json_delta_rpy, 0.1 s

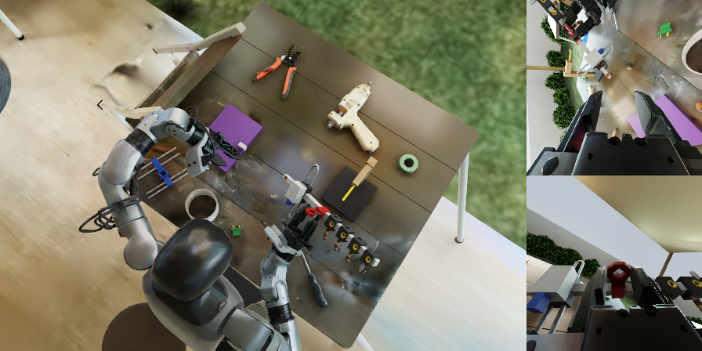R 301 -93 178, 88 2 48, -22 -86 46, 30. L 283 143 179, 17 -71 -68, -49 54 -68, 47. Camera 51 -151 1237, 23 19 -96, 61 -79 -1

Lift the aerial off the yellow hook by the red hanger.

{"right": {"position": {"x": 3.4, "y": 4.4, "z": -6.4}, "rotation": {"roll": 3.7, "pitch": 2.5, "yaw": 1.1}, "grip": 0.00}, "left": {"grip": 0.56}}
